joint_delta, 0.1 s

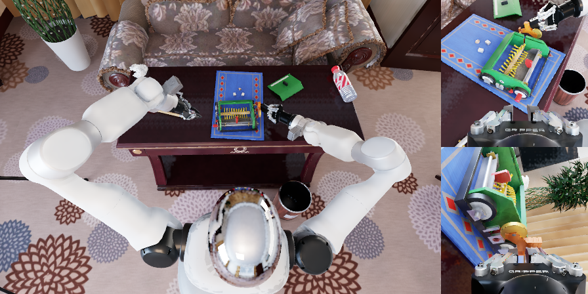R joints -135 -48 59 84 15 28 32, 660 -105 64, 59 78 -21, 29 4 96, 14. L joints 88 56 -44 -101 -105 19 37, 517 164 171, 31 -49 -82, -85 -53 0, 23. Camera -84 43 1054, 46 2 -89, 6 -100 1

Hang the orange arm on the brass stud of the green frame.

R501498501507499490504486 L500500500500500500500501
